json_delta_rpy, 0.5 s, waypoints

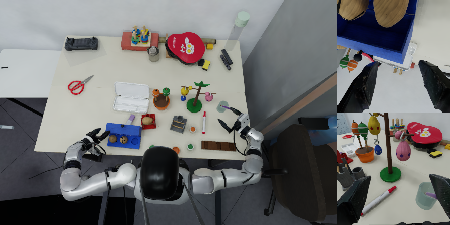R 324 -279 151, 69 71 -17, 72 -70 -1, 82. L 219 325 103, 69 -35 -63, 20 93 -30, 56. Camera -5 -18 1004, 35 2 -94, 6 -100 0

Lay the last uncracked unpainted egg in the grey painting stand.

{"right": {"position": {"x": 0.0, "y": -0.1, "z": -0.2}}, "left": {"position": {"x": -47.9, "y": -13.6, "z": -40.8}, "rotation": {"roll": 8.1, "pitch": 3.5, "yaw": -10.8}}}
